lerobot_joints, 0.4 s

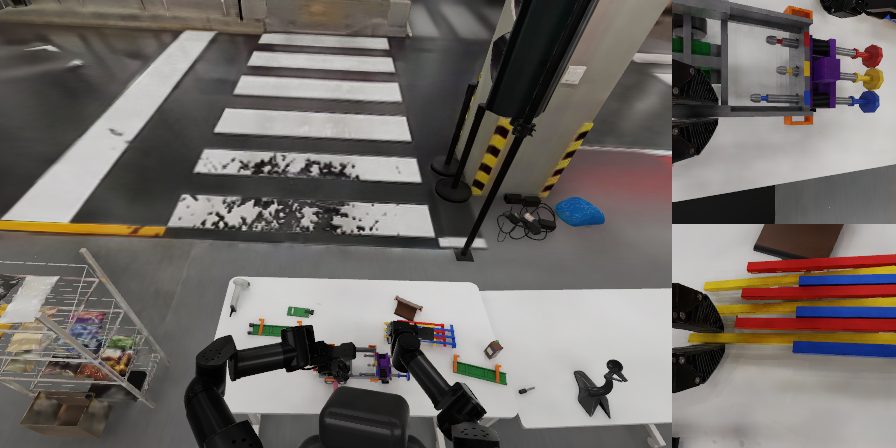R joints -33 -19 42 -67 -133 -30 -56, 560 -213 22, 34 2 -94, -94 9 -34, 10. L joints -66 36 -97 -100 38 37 -26, 380 -9 87, -2 -51 -86, -100 4 0, 12. Camera -95 78 1398, 69 -4 -72, -2 -100 3
{"right_j1.pos": -33.3, "right_j2.pos": -18.7, "right_j3.pos": 42.5, "right_j4.pos": -66.8, "right_j5.pos": -132.6, "right_j6.pos": -30.4, "right_j7.pos": -56.0, "right_grip.pos": 10, "left_j1.pos": -66.1, "left_j2.pos": 35.9, "left_j3.pos": -97.0, "left_j4.pos": -99.8, "left_j5.pos": 38.2, "left_j6.pos": 37.5, "left_j7.pos": -26.2, "left_grip.pos": 12}

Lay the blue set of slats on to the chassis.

{"right_j1.pos": -34.0, "right_j2.pos": -13.7, "right_j3.pos": 42.6, "right_j4.pos": -64.4, "right_j5.pos": -130.9, "right_j6.pos": -37.6, "right_j7.pos": -55.2, "right_grip.pos": 0, "left_j1.pos": -66.1, "left_j2.pos": 35.9, "left_j3.pos": -97.0, "left_j4.pos": -99.8, "left_j5.pos": 38.2, "left_j6.pos": 37.5, "left_j7.pos": -26.2, "left_grip.pos": 0}
